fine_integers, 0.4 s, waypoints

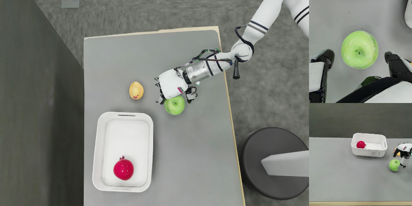R 396 -35 71, -1 15 -99, 100 0 -1, 89, tips 27 11 155, 25 128 165, 3 66 88, -17 69 81, -37 69 77. Camera 495 216 961, -2 -27 -96, -100 9 0
39562,-3506,7080,-21471,-21364,-1528,8941,2740,1126,15509,2531,12832,16499,275,6607,8780,-1664,6872,8146,-3653,6930,7683

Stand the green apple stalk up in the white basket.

39530,-3200,4441,-21478,-21428,-1480,9500,2735,1162,15516,2523,12797,16503,275,6607,8779,-1664,6872,8146,-3653,6930,7683
